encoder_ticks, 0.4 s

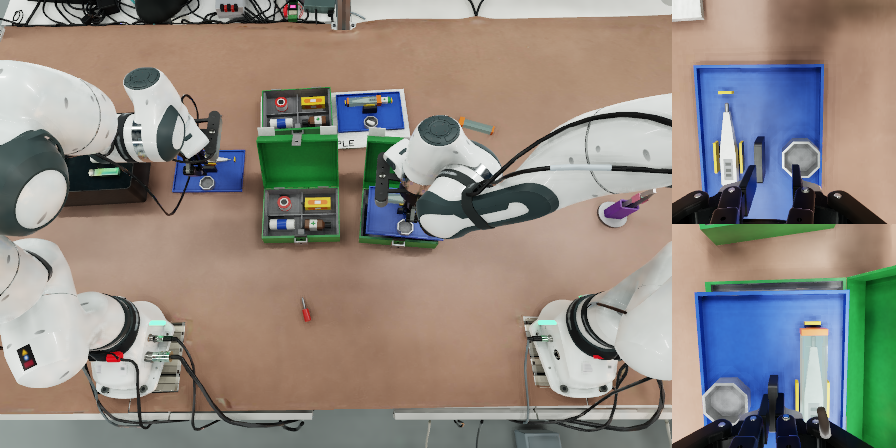R joints 51 8 1 -142 1 150 -32, 286 -147 91, -1 1 -100, 99 -10 -1, 9. L joints -64 13 44 -146 -22 154 89, 429 401 61, -1 -2 -100, -100 0 1, 33. Camera -99 25 1034, 35 1 -94, 0 -100 -1
2630,2134,2059,435,2055,3754,1684,9,1318,2196,2551,382,1799,3800,3062,33

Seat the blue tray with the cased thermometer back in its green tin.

2633,2122,2055,426,2041,3749,1691,0,1327,2215,2547,408,1798,3796,3068,34
